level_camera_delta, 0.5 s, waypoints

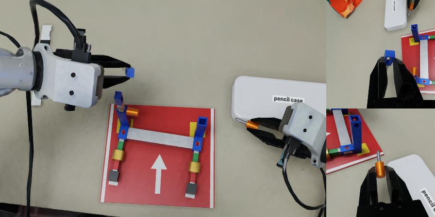R 158 615 197, -76 48 43, 41 -15 90, 11. L -59 484 238, 83 51 24, -7 51 -86, 13. Camera 689, 0 94 35, 100 0 0

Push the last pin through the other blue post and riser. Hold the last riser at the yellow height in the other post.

R481488495508478497489 L571494478459508487487
